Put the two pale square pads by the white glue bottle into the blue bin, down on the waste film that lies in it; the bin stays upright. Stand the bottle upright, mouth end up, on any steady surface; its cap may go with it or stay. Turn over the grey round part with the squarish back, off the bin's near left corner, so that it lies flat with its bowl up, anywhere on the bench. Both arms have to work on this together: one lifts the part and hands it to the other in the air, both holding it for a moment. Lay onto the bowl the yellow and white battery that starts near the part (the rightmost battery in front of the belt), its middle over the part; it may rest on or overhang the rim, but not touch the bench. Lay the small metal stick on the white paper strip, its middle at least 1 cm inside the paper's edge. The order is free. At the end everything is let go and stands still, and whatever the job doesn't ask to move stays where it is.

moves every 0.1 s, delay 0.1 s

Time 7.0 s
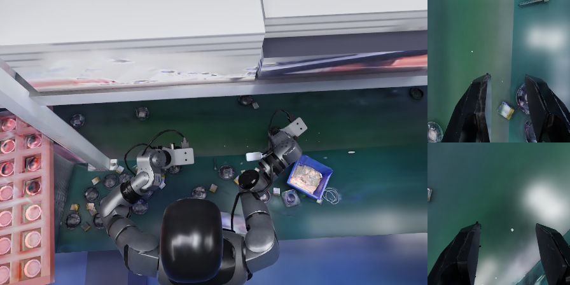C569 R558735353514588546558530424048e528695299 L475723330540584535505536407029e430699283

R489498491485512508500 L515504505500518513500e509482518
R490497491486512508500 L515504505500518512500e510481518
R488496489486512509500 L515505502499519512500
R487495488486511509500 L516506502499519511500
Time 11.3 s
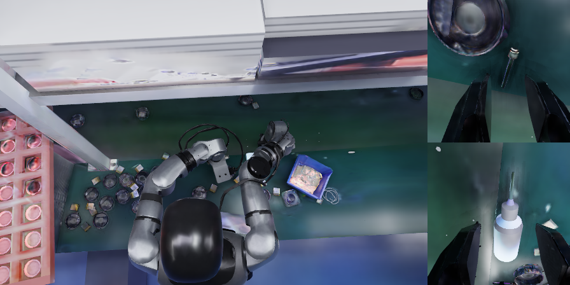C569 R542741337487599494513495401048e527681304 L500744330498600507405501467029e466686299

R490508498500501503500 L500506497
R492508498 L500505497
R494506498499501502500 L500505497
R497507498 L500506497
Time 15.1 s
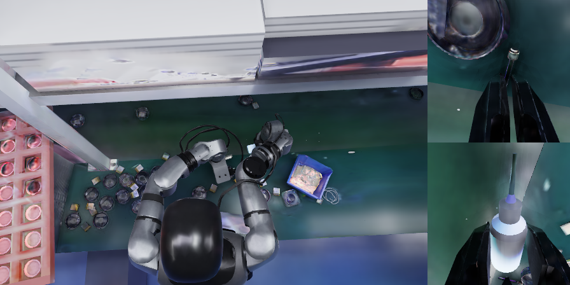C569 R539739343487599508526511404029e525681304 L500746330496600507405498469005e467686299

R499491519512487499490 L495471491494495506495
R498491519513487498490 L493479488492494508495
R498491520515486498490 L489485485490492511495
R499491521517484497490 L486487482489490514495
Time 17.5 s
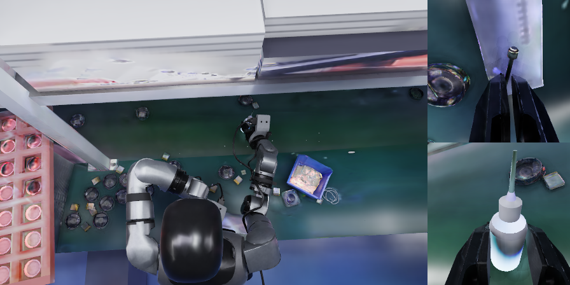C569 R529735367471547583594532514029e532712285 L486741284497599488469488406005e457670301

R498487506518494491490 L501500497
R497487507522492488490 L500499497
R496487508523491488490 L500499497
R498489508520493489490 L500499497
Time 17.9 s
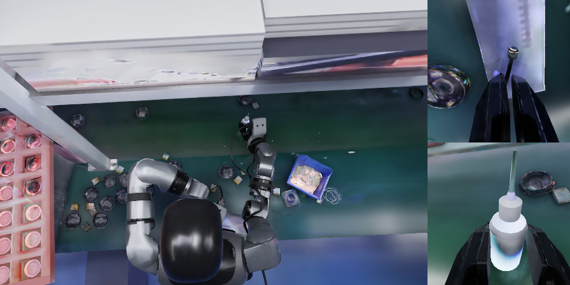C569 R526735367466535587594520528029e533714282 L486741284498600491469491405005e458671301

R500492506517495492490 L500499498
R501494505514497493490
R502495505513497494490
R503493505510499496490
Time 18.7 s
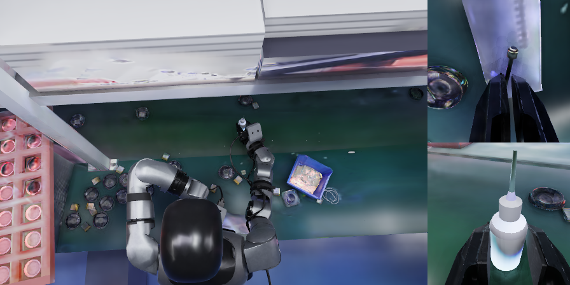C569 R524737367460522589591503541029e535714282 L486741283498599490469490405005e457671301

R505486506504502499490
R505489505503502499490
R504494503
R502497501
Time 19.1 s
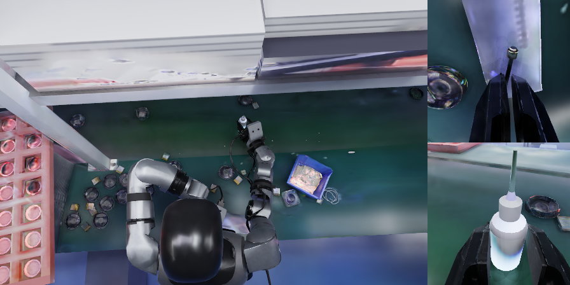C569 R525734369461520590592501540029e535714282 L486741283498599490469490405005e457671301

R501498501
hold
hold
hold
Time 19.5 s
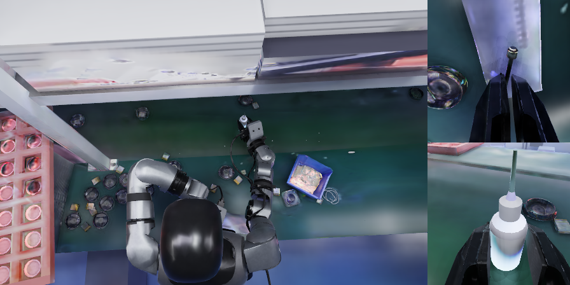C569 R525733369461519590592501539029e535713282 L486741283498599490469490405005e457671301

R500506500 L500506500
R500512500 L500511500
R500512500 L500512502
R500509499 L501509504
R500505499501500500536 L501505503502500500516
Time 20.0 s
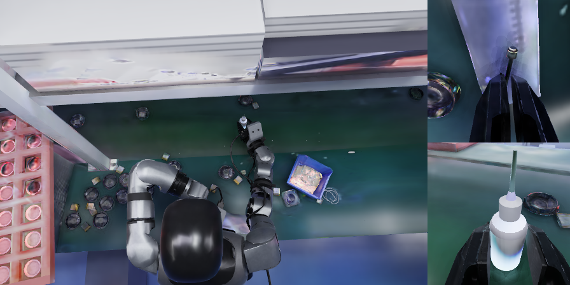C569 R525737369461520590592501539029e535713284 L486744282498599488469488406005e457673301

R500502499501500500536 L501503503501500501516
R500500500500500500525 L500502502501500501511
R500501500500500500506 L500501502
L499501502
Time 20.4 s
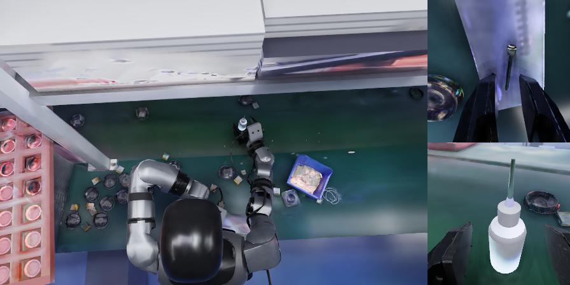C569 R525737369461519590592500539063e535712284 L487745282498599489470489405019e458674301

hold
hold
R505491489 L500493502
R509483478 L500485503
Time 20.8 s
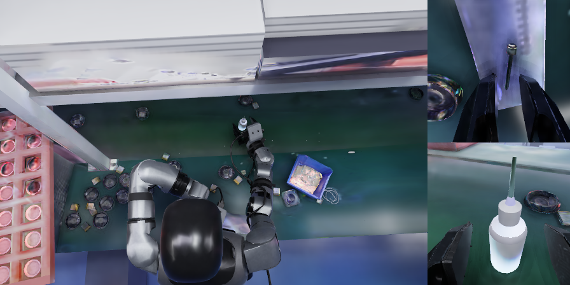C569 R525738368462519590592501539063e536713283 L486745283498599490470489405019e458673301

R510476469498498499500 L500475505
R506474468497495499500 L499470504
R504480471496495499500 L500472504
R502486468493493498500 L501483500
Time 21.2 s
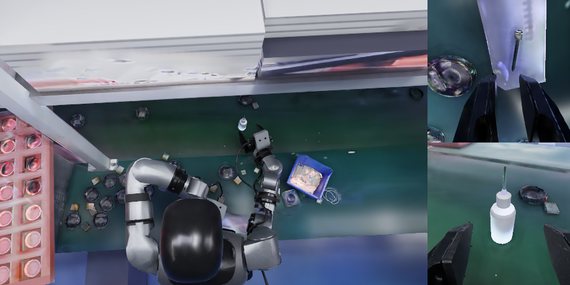C569 R530732358461523589591500540063e537719272 L486737286497600491470491405019e457667300

R504491463490492496500 L501493498
R504494460489491495500 L500498498
R503495459488491495500
R503496459488491496500
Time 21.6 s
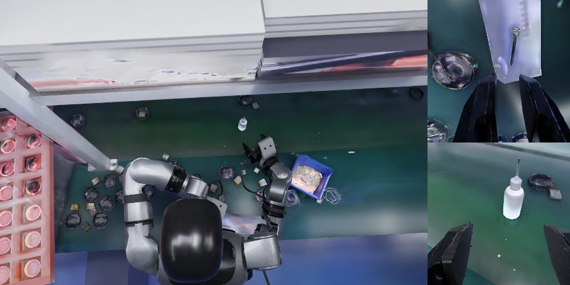C569 R533729346455535582587499549063e542720264 L486734286497600491470490405019e456665300

R504497458488492496500
R505498457487493496500
R508498457487494496500
R510498457487494496500
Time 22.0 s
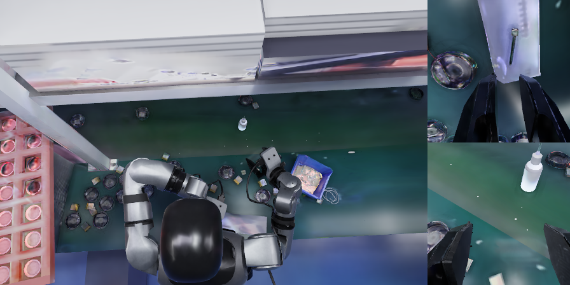C569 R534727331450549571582501557063e549718257 L486734286497599490470490405019e456665300

R508499469491496497500
R510500469492497497500
R513501465491498497500
R517501459489498495500
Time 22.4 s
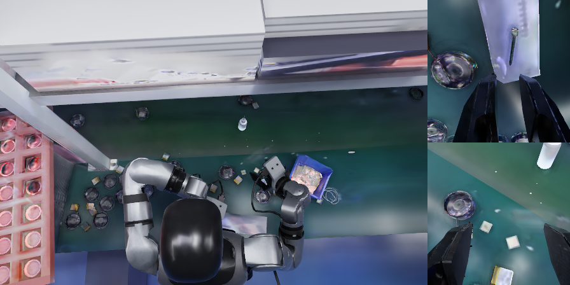C569 R537727319448560561578503563063e555714252 L486734286498599490470490405019e456665300

R513500470492499497500
R516501472493501497500
R521503468492503497500
R525504463491504495500
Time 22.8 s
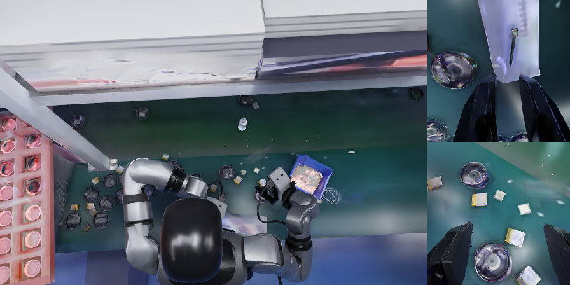C569 R541727308449568553576506564063e559710244 L486734286498599490470490405019e456665300

R519502473494503496500
R523504477496506496500e501484472
R530508476497509496500e497484468
R535511472497512496500
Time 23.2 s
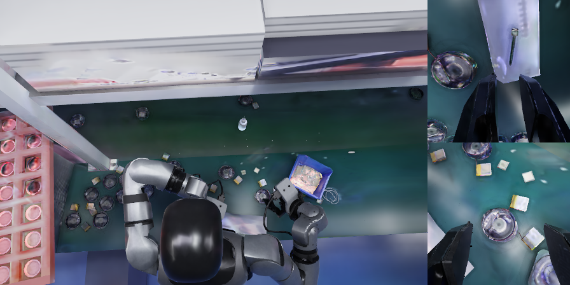C569 R549729297455574550579507560063e559706234 L486734286498599490470490405019e456665300

R526506483499509497500
R527508489501512497500
R529510492502514498500
R531513491501516498500
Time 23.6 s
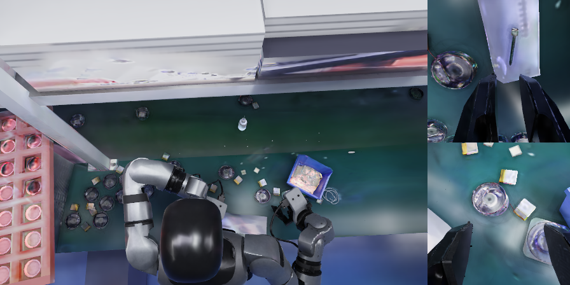C569 R555731293461574555585506553063e556704228 L486734286498599490470490405019e456665300

R526510492500512497500
R523509493500511497500
R521508493500510498500
R519508494500510498500
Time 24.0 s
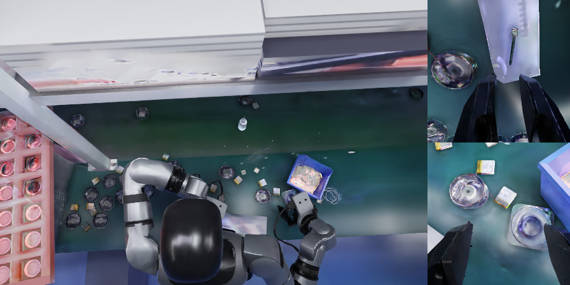C569 R561734293468572562591503542063e553706226 L486734286498599490470490405019e456665300

R517507494500509498500
R517506494500508498500
R517506494500508499500
R516506494500508499500
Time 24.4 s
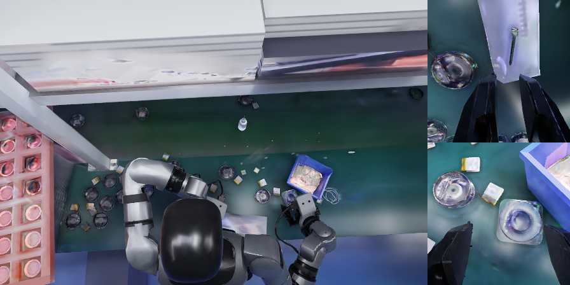C569 R564736294474570566594502535063e551707226 L486734286498599490470490405019e456665300

R514506493500508499500
R512504492499506498500
R510502492498504498500e501494494
R509502492498503498500e503494494
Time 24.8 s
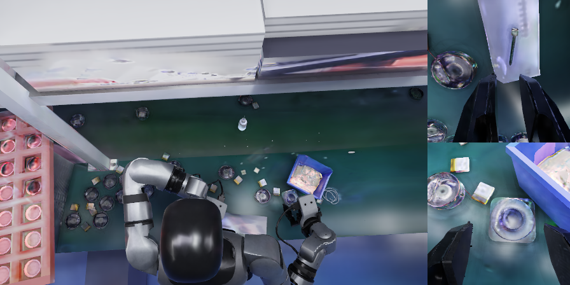C569 R566737294477569568595501531063e550708226 L486734286498599490470490405019e456665300

R507502492498502499500
R505502492498502500500
R506502492497503500500
R505501494498502500500
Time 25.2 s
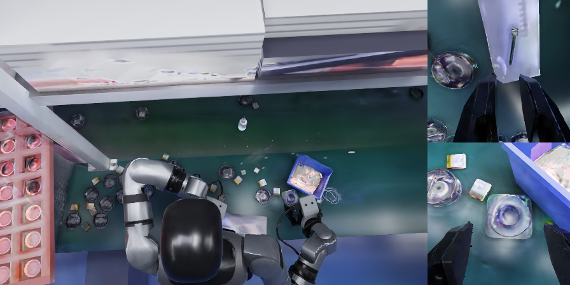C569 R567737293478570568595500530063e550707226 L486734286498599490470490405019e456665300

R504501496
R502500498
hold
hold
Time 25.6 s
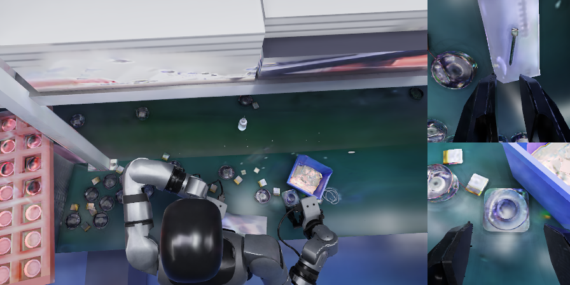C569 R568737292479571567596501529063e550706225 L486734286498599490470490405019e456665300

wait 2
R498506505
R497511508
R496514510
R496513508
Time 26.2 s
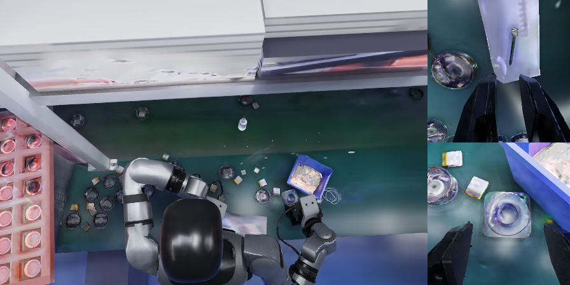C569 R568739294479570568596501529063e550707226 L486734286498599490470490405019e456665300

R496511506
R497508504
R498507504
R497507505
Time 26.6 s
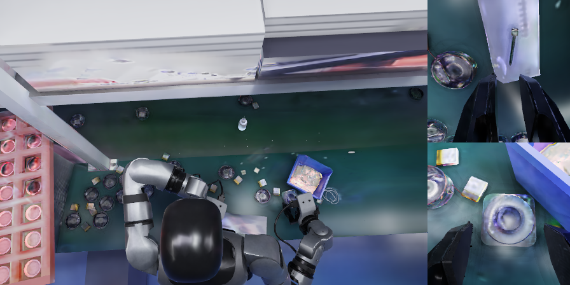C569 R567742296479571567596501529063e550709228 L486734286498599490470490405019e456665300

R497508506
R498506504
R498505503
R498504503
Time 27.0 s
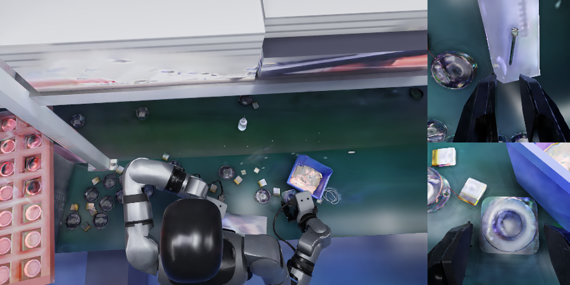C569 R566744298479571567596501529063e550709229 L486734286498599490470490405019e456665300

R498503503500500500494
R498503502500500500494
R499502501500500500488
R498502501500500500488
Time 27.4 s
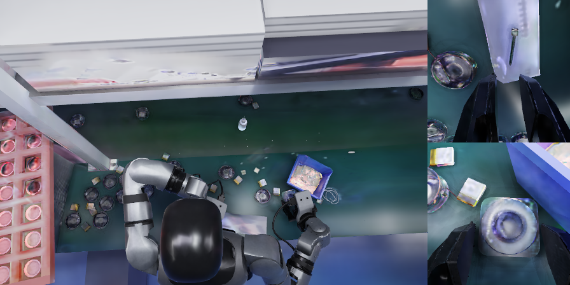C569 R566744298479571567596501529056e550710229 L486734286498599490470490405019e456665300

R498501501500499500488
R498501501500499500488
R498501501500499500494
R498501501500500500494
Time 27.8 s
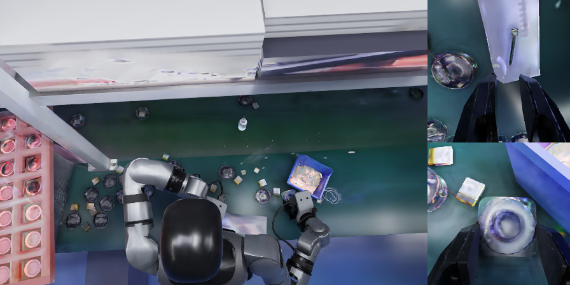C569 R566744298480571567596500529048e550710229 L486734286498599490470490405019e456665300

R498501501500500501494
R498501500500500501504
R498501500
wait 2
R492489496499499502500 L501498503501499495500
R485476491499499504500 L502497505502498490500
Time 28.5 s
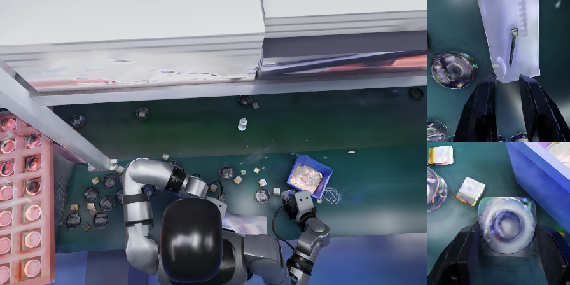C569 R566744298480571567596500529048e550710229 L486733286498599490470490405019e455665300

R479465489499498506500 L504497506503498486500
R487471493500499503500 L505498504503500489500
R481475500498497509500 L505497506504499487500
R475476505497495515500 L506496508505498483500
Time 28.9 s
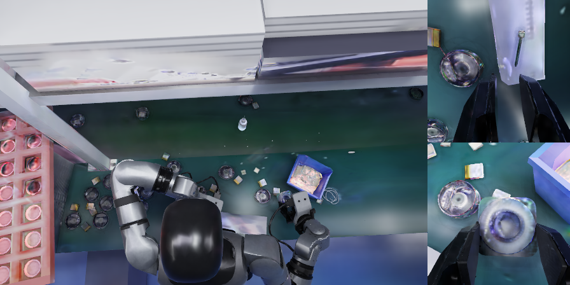C569 R559735295472571565595509531048e551708228 L487732288513599493473497404019e446666298

R479482505497496513500 L505497507504498486500
R478485505496496514500 L507496506505500484500
R474485507495495517500 L508495508505499482500
R469483509495493521500 L507494511507497478500
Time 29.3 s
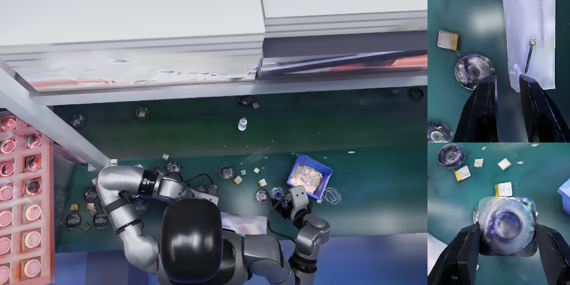C569 R551730298457568560590525536048e555708233 L487731290529596498478505403019e437668294

R468485508494494522500 L509492511507498477500
R468488508493494523500 L509492511508498477500
R468489508493494523500 L510491510508498477500
R468490508493495524500 L509492509508499477500
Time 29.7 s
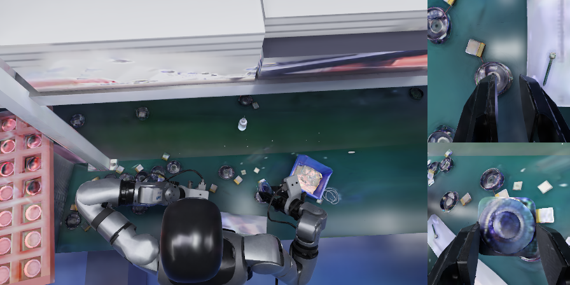C569 R538724302434555551575552541048e558711244 L489729295556583509490518402019e423673284

R468491508494495523500 L509491509507499477500
R466490508494494525500 L509491510507498477500
R467489510496495525500 L508490511508497477500
R468490510496495525500 L507490511508497477540
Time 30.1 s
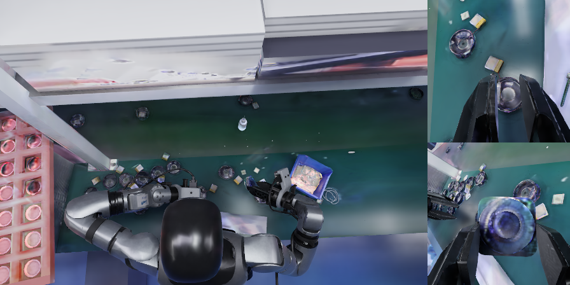C569 R529722305420541545558571540048e558712249 L491727298573567517499525403019e418676276

R468492510496495524500 L506490511508497477540
R469493510495495523500 L506490510507497477536
R469494510495496524500e489507509 L505489510507496477517
R470494510496496524500e491505506 L506489509507497477507e501523495
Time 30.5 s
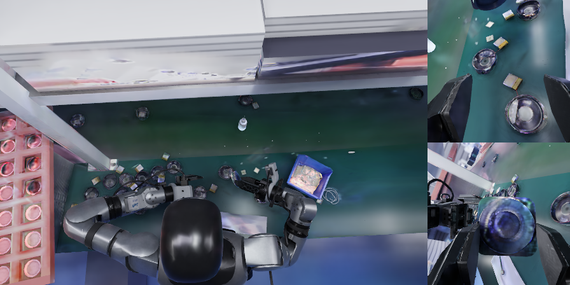C569 R516720309409516538531588536048e552716255 L492724303587540527515532406069e416682272

R472493510498497523500 L505490508507497479500e502524496
R480494508499498516500 L504490507506498485500
R483493506499498514500 L503489507506498487500
R486494506500498512500 L503492504504499488500
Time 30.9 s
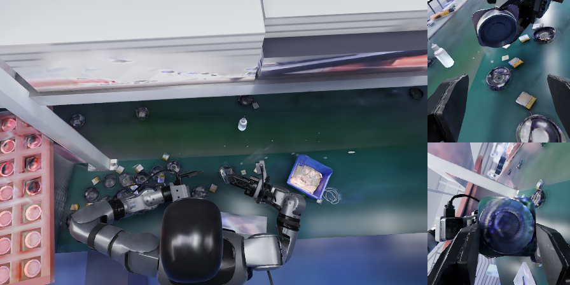C569 R509720311407499536512594533048e549718256 L493723306592522533524534409070e417688272

R486494506500498512500e499500504 L503494502503499489500
R489496505500498509500e502499503 L502495502503499491500
R489494504500498510500 L502496500502499492500
R492494503501499507500 L502496499501500494500
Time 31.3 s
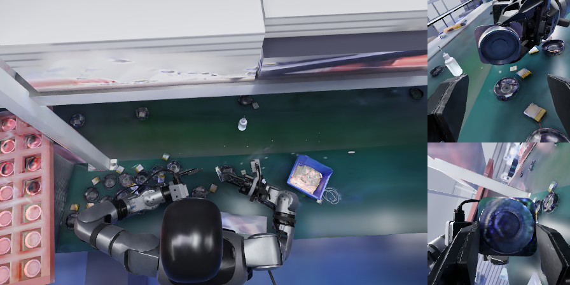C569 R504720313407489534500595530048e548718257 L494721308593509536531534411070e418693272

R496493502502500505500 L502495501502499491500
R498493502502500503500 L503494503503498488500
R499494501 L503494504504497485500
R499494501e505498501 L501495502503498490500
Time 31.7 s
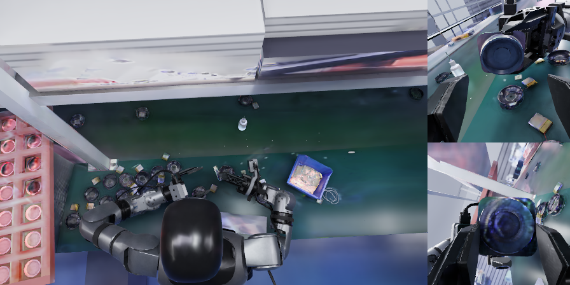C569 R503719313407487535498595531048e547719258 L495720309593499538536532413070e420696272

R499494501e505498501 L500497500502500495500
R499495501 L500497498
R499498501 L501499497
R500499500 L502498496
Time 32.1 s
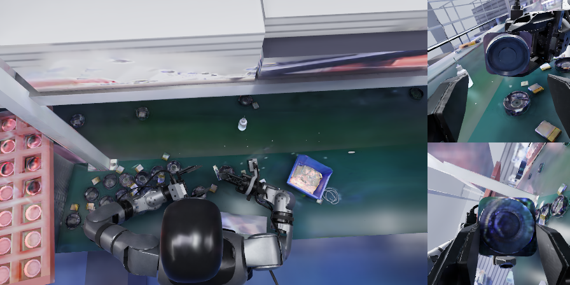C569 R503718313407484534496595532048e548718258 L494720311592493539539533414070e421699272

L502498496
L502499497
L502499497
L501499498
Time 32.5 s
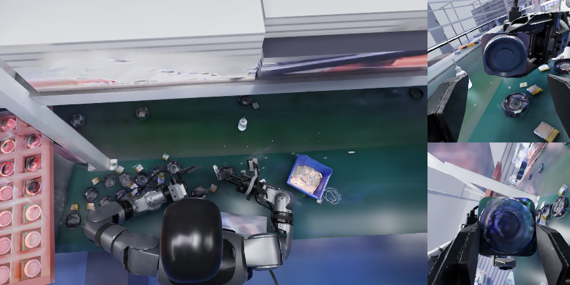C569 R503718314407484534495595532048e548718258 L495719310592492538539532414070e421699272

hold
hold
hold
hold
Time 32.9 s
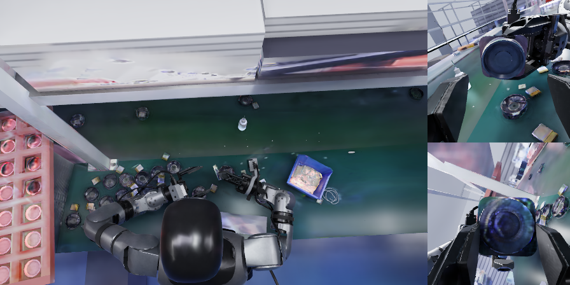C569 R503718314407484534496595532048e548718258 L495719310592492538539532413070e421699273

L507499504
L513497507
L515496508
L512496508
L510497508
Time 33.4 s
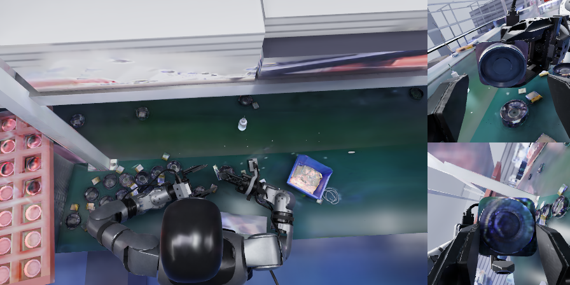C569 R503718313407484534496595532048e548718258 L499718311593492537538533413070e423700274

L508497507
L507497506
L507497506
L508497506
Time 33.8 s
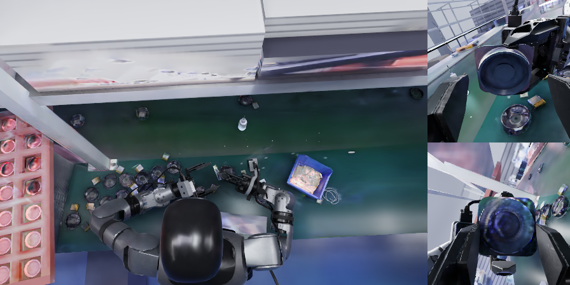C569 R503718313407484534496595532048e548718258 L502718312592492537538533413070e424700276

L505497505
L503498504
L503498504
L503497504500499499494
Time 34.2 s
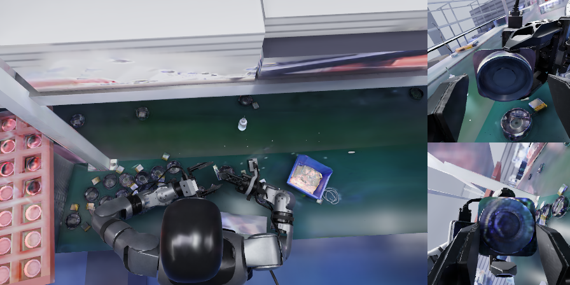C569 R503718313407484534496595532048e548718258 L504718313592493538538533413070e425701277

L502497503500499499494
L501497503500499499488
L501498503500500500488
L501498502500500500488
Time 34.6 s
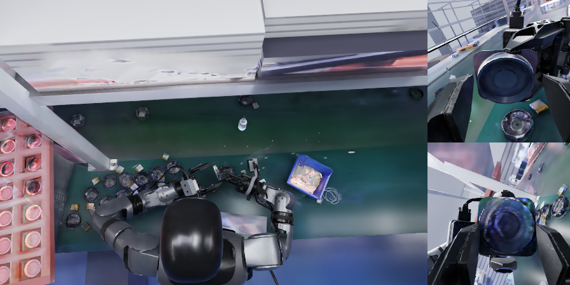C569 R503718313407484534496595532048e548718258 L504718313592492538538533414058e426701277

L501498502500500499488
L501499502499500499488
L500499501500500499488
L500498501500500500494
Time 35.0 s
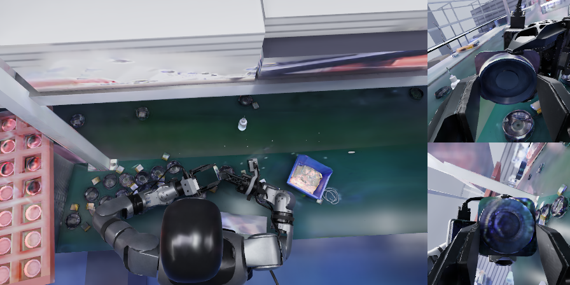C569 R503718314407484534496595532048e548718258 L504718314592492538538532413048e426701277

L500498500500500500494
L500498500500500500494
L500499500500500499504
hold
